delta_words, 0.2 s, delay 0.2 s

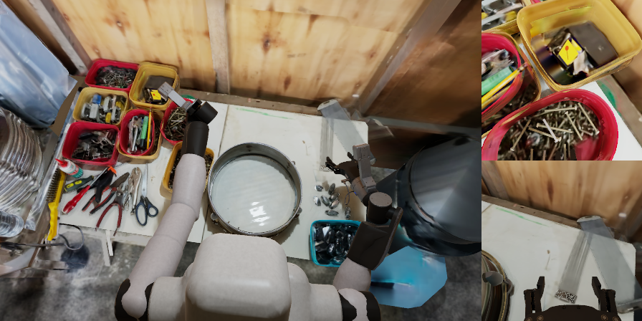R 360 1000 393, -18 56 81, 98 1 21, 70. L -208 1095 589, -33 88 33, 61 -7 79, 13. Camera 1159, 1 93 36, 100 -1 0

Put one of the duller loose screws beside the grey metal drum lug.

L left 8 down 16 away 6 tipaway 0 open 1
